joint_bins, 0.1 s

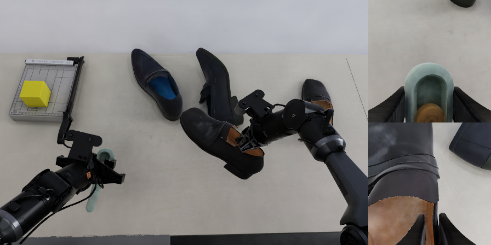R joints 9 86 -60 26 56 -41, 304 -188 167, 19 37 -91, 60 -77 -19, 13. L joints -29 67 -31 14 22 -23, 257 173 145, 55 -21 -81, -32 -95 3, 42. Camera -11 3 859, 47 -5 -88, -4 -100 4

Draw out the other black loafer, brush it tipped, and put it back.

128 132 129 134 129 122 0 128 128 128 128 128 128 0
